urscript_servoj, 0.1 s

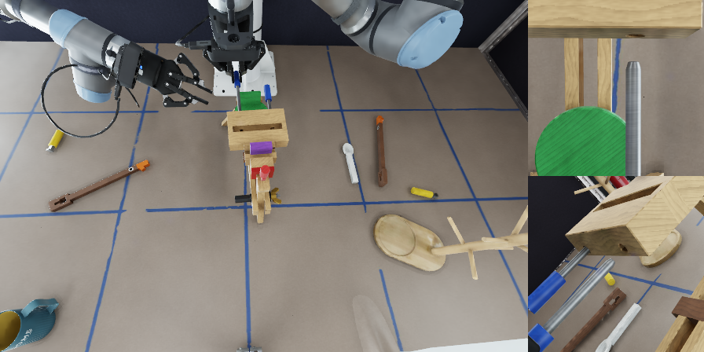R joints 28 -78 102 -4 100 61, 377 -99 264, 25 89 -38, 61 -45 -66, 27. L joints -31 -153 -104 -54 -116 -70, 363 -16 312, -10 0 -99, 6 -100 -1, 15. Camera 807 5 703, -41 7 -91, 6 100 5
servoj([0.4945, -1.3559, 1.7860, -0.0687, 1.7520, 1.0560]) # right
rq_move(178) # right
servoj([-0.5497, -2.6737, -1.8077, -0.9344, -2.0303, -1.2198]) # left
rq_move(212) # left

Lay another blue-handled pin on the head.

rq_move(177) # right
servoj([-0.5631, -2.6843, -1.7865, -0.9316, -2.0379, -1.1989]) # left
rq_move(255) # left
